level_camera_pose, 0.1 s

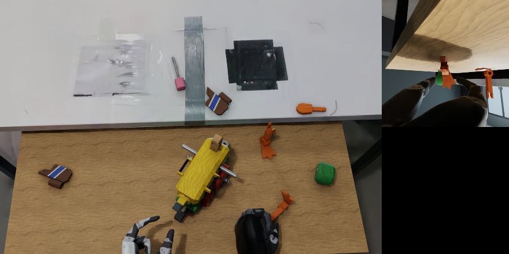R 173 929 202, 67 48 57, -65 0 76, 35, tips 0 99 171, 1 152 187, -13 98 116, -31 103 119, -51 105 116. L -55 854 170, 64 -28 72, -74 1 67, 32, tips 36 90 174, 37 140 185, 37 94 119, 53 96 115, 70 102 112. Camera 905, 0 91 42, 100 0 0
R543732300567548557435500576035t500500500i500500500m500500500r500500500l500500500 L486714293564472572426501567032t500500500i500500500m500500500r500500500l500500500

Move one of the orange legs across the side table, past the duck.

R545734302567547557435500576033 L486714293564472572426501567038t500501500
